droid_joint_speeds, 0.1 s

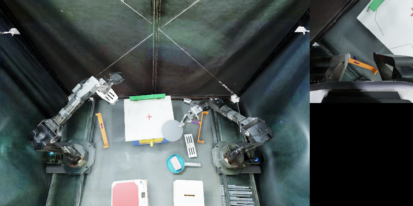R joints -62 -1 37 74 81 -32, 148 -151 206, -50 80 -33, -12 31 94, 7. L joints 48 -7 -6 0 93 0, 256 246 307, 13 -12 -98, -67 -75 0, 44. Camera -223 18 1238, 45 -2 -90, 0 -100 2

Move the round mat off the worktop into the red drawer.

[0.18, 0.02, 0.11, -0.08, 0.25, -0.19, 1.00, 0.00, 0.00, 0.00, 0.00, 0.00, 0.00, 0.28]
